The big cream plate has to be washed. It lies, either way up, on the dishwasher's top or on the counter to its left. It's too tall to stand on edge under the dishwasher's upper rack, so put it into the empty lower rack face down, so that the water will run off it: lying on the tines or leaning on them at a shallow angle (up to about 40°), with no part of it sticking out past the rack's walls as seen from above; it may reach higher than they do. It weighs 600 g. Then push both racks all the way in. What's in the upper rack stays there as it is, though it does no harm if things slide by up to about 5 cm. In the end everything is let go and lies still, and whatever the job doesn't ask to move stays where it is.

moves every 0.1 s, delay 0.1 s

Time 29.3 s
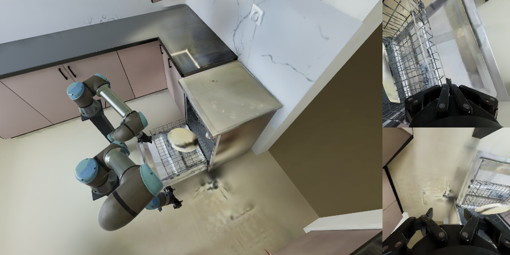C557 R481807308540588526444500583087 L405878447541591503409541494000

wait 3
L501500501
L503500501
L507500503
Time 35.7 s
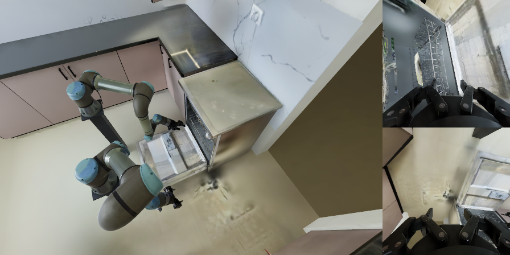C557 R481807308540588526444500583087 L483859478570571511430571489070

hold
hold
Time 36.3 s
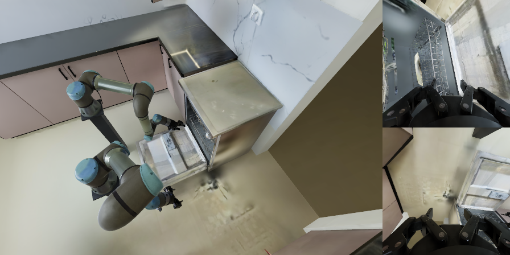C557 R481807308540588526444500583087 L483859478570571511430571489070

done
